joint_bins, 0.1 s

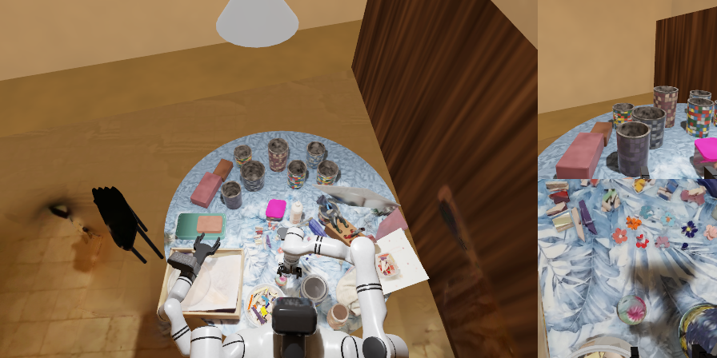R joints 93 93 -144 -70 -84 -81 259, 302 -7 162, -3 1 -100, -11 -99 -1, 61. L joints 10 -122 55 105 104 62 -120, 423 317 235, 92 -27 -28, -28 -96 1, 62. Camera -96 50 1432, 56 2 -83, 2 -100 -1

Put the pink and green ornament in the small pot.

130 137 125 136 125 132 134 255 128 128 128 128 128 128 128 255
